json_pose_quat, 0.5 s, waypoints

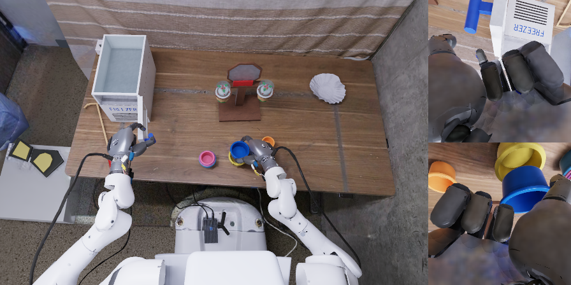R 460 -72 102, 10 45 -89, -93 35 7, 79, tips -60 -120 234, -63 -214 234, -22 -142 136, 2 -144 130, 17 -149 127. L 454 286 286, 41 -41 -81, 72 70 2, 34, tips -73 148 215, -73 192 216, -40 149 120, -16 154 117, 1 158 112. Camera 50 49 1221, 38 0 -93, 2 -100 1
{"right": {"position": [0.460, -0.072, 0.102], "rotation": [0.175, -0.545, 0.804, 0.162], "gripper": 0.079, "thumb": [-0.060, -0.120, 0.234], "index": [-0.063, -0.214, 0.234], "middle": [-0.022, -0.142, 0.136], "ring": [0.002, -0.144, 0.130], "little": [0.017, -0.149, 0.127]}, "left": {"position": [0.454, 0.286, 0.286], "rotation": [0.285, 0.374, 0.876, -0.112], "gripper": 0.034, "thumb": [-0.073, 0.148, 0.215], "index": [-0.073, 0.192, 0.216], "middle": [-0.040, 0.149, 0.120], "ring": [-0.016, 0.154, 0.117], "little": [0.001, 0.158, 0.112]}}

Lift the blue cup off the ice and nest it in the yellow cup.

{"right": {"gripper": 0.060}, "left": {"position": [0.453, 0.291, 0.277], "rotation": [0.278, 0.369, 0.880, -0.114], "gripper": 0.033}}
